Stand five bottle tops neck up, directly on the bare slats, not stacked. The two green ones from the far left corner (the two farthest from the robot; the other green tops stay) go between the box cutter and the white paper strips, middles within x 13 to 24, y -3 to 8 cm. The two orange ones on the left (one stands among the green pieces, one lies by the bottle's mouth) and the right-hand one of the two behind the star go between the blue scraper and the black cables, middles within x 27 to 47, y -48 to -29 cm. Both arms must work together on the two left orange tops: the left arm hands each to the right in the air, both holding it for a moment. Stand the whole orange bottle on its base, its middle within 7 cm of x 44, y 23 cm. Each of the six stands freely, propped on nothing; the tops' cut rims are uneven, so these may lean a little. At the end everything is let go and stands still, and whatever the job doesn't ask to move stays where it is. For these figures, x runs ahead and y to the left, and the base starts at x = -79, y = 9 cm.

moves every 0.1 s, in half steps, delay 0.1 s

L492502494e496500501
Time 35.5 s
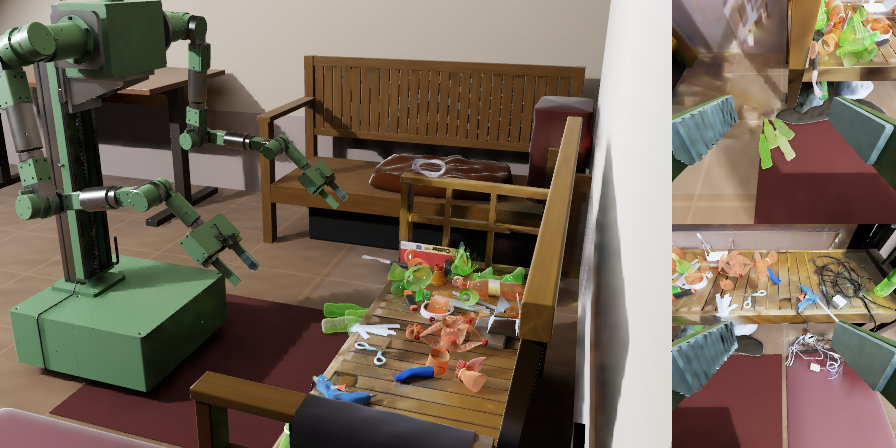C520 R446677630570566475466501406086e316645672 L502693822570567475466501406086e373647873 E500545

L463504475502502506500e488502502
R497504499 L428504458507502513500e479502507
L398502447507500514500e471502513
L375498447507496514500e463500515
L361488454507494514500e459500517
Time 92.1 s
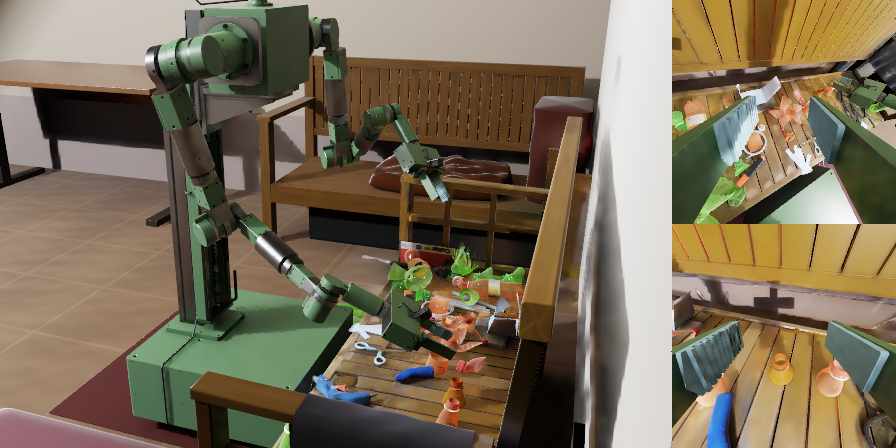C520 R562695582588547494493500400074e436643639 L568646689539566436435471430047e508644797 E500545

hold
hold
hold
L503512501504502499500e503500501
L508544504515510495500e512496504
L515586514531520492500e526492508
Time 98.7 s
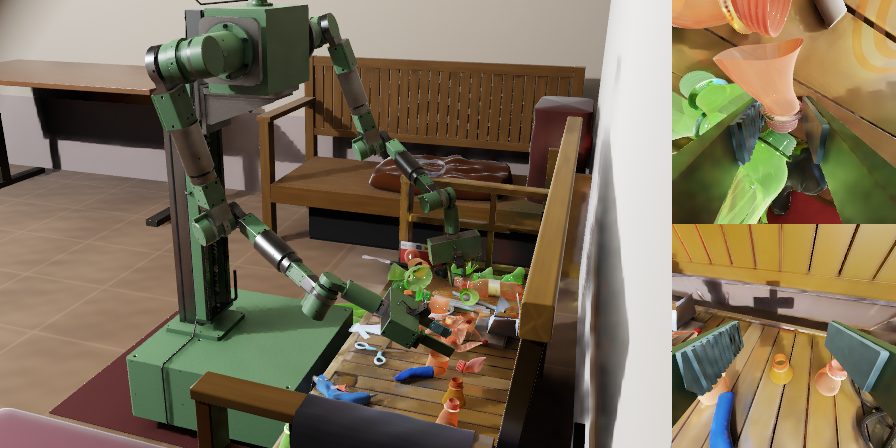C520 R562695582588547494493500400074e436643640 L592732739516599506402517488033e533633797 E500545

L500500500500500500492
L500500500500500500492
L500500500500500500492
L499500498500500500495
L500500500500500500506
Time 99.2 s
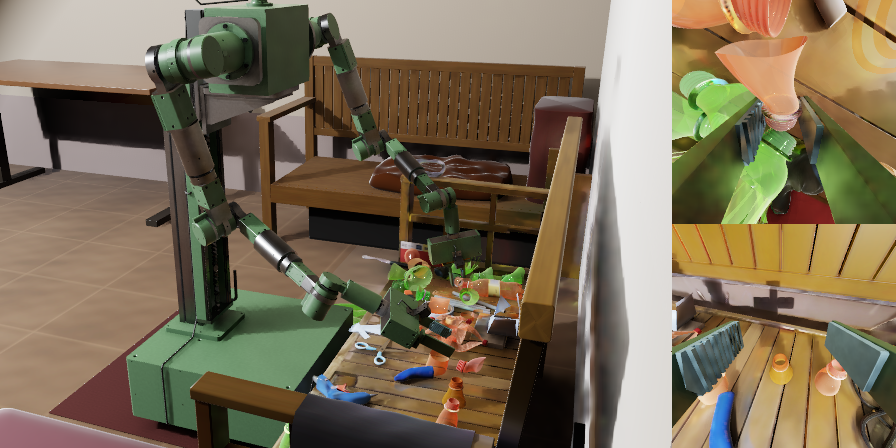C520 R562695582588547494493500400074e436643640 L592731739516599506402517488029e533633798 E500545

L487464494
L473426488
L480422496
L492426501
L496426501
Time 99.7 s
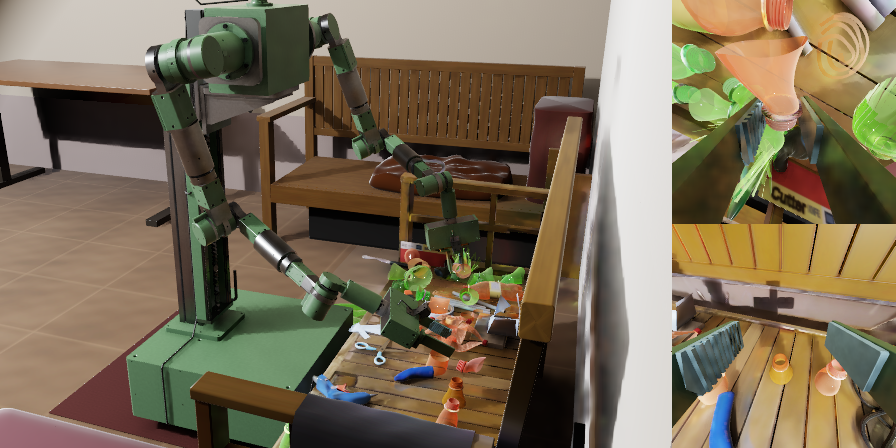C520 R562695582588547494493500400074e436643640 L589717736516598506402517488030e533632802 E500545

L496426501
L496424501
L496424501
L500460500
L502492499
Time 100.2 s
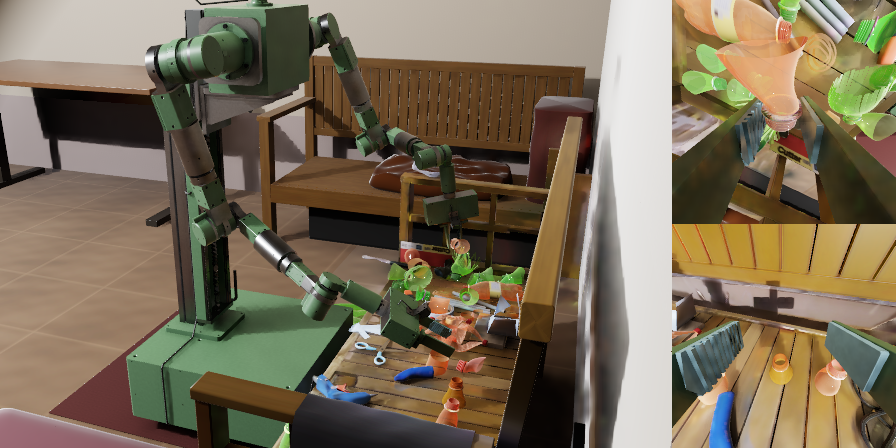C520 R562695582588547494493500400074e436643640 L588698737516598506402517489030e536630805 E500545

hold
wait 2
L496502499499494503500e497502499
L487506492493480511500e494506487
L473512482487462524500e486512473
L455514469483446536500e482516460
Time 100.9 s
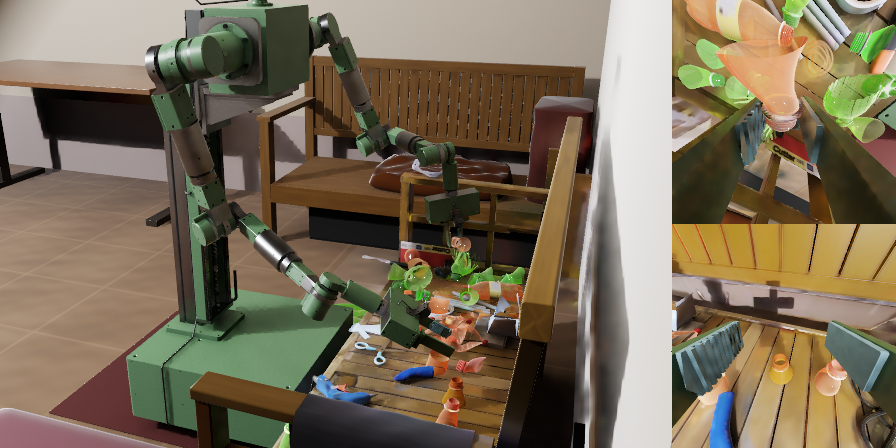C520 R562695582588547494493500400074e436643640 L587698736510599504403511477030e535631803 E500545

L439512451480434547500e476518449
L422504432476426559500e471518440
L409490413475422568500e465518436
L400470395474422579500e463516428
L402450388475428587500e460512427
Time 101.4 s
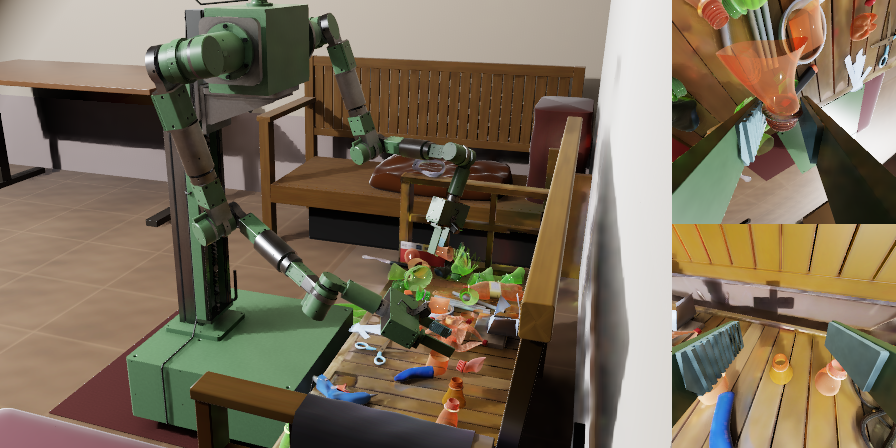C520 R562695582588547494493500400074e436643640 L567698719464590475448458425030e528635789 E500545

L409426381472434592500e458510426
L422412389474444591500e457506430
L438404401475456587500e458502434
L454404416474466579500e463500441
L470414436478474565500e467498452
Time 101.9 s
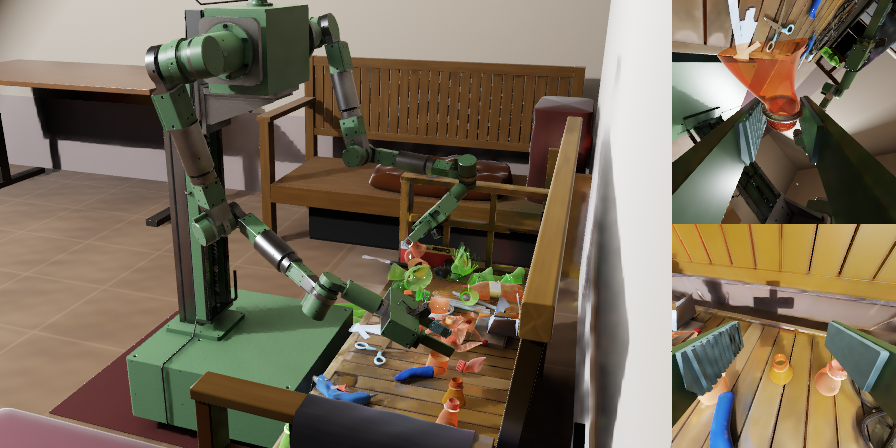C520 R562695582588547494493500400074e436643640 L547677691436533430539436434030e518637771 E500545

L483434455483482548500e475498464
L492462475488492527500e486498477
L497486492495498510500e497498491
hold
hold
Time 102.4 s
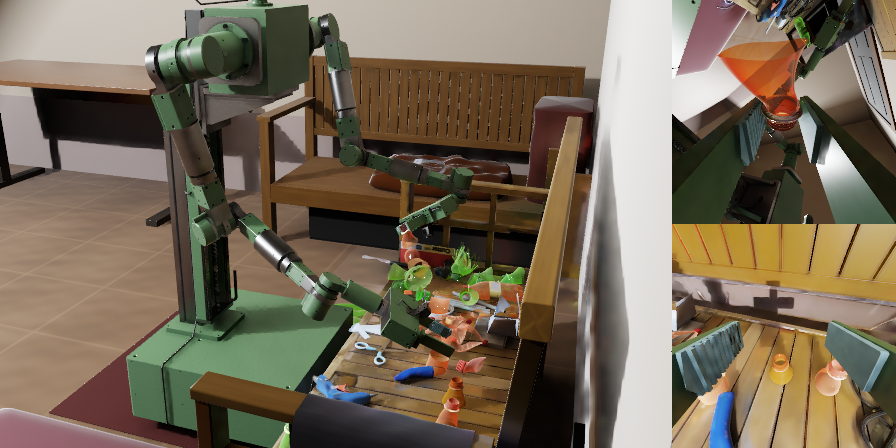C520 R562695582588547494493500400074e436643640 L543666683438505421564446446030e513637764 E500545

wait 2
R504498511498496501500e501500502
R514492540497486497500e499500498
R522484577494470494500e496502493
R523476610490456491500e492504490
R518470640487446487500e492504488
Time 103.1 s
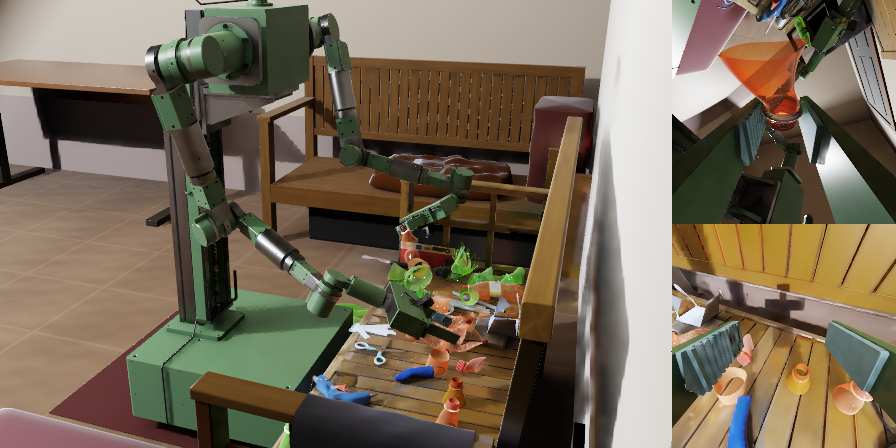C520 R566692595589544508510496401074e435643639 L543666683438505422565446446030e513637764 E500545

R508464658485438482500e489506487
R492460674486432477500e488506483
R472458677488432472500e485506482
R452458669490434470500e486506484
R436458659491436467500e486506484
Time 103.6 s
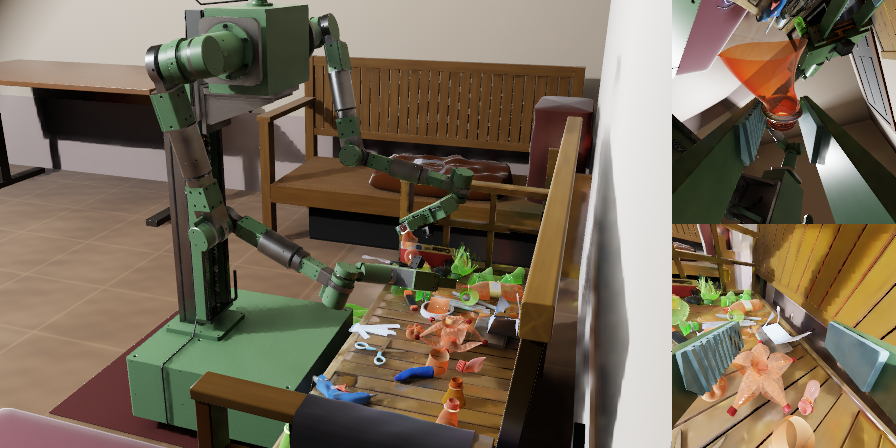C520 R563681640578530555562475425074e432644635 L543666683438505422565446446030e513637764 E500545

R428462641493442467500e488506483
R426468616498450469500e488504483
R432474587500458475500e493504486
R447480561500470481500e494502489
R469488532501484489500e494502496
